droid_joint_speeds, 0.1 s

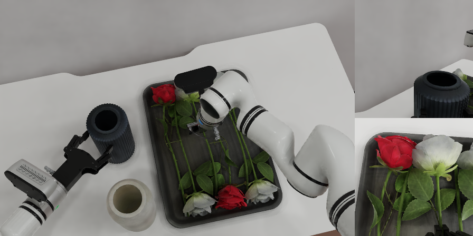R joints 66 117 -107 -29 39 65 28, 445 -112 41, 18 1 -98, 8 -100 0, 4. L joints -11 -87 134 68 0 29 -43, 426 154 157, 68 -65 -34, -70 -72 0, 60. Camera 97 39 1039, 37 -9 -93, -23 -97 0

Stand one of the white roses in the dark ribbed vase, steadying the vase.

[-0.10, -0.14, -0.02, -0.53, -0.01, 0.41, 0.19, 1.00, 0.00, 0.00, 0.00, 0.00, 0.00, 0.00, 0.00, 0.00]
